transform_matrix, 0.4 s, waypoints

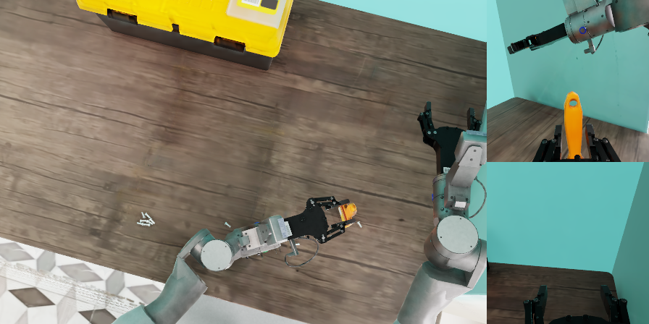R 576 -238 255, 95 12 -27, 12 -99 0, 70. L 361 -109 159, 51 -86 7, -86 -52 -2, 30. Camera 167 43 1325, 20 5 -98, 26 -97 0
right matrix: 0.272 0.122 0.955 0.576 0.035 -0.992 0.117 -0.238 0.962 0.001 -0.274 0.255; gripper: 0.070
left matrix: -0.055 -0.856 0.514 0.361 0.046 -0.516 -0.855 -0.109 0.997 -0.024 0.068 0.159; gripper: 0.030

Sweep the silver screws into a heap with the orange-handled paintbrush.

left matrix: -0.045 -0.852 0.521 0.368 0.055 -0.523 -0.851 -0.147 0.997 -0.010 0.070 0.156; gripper: 0.000
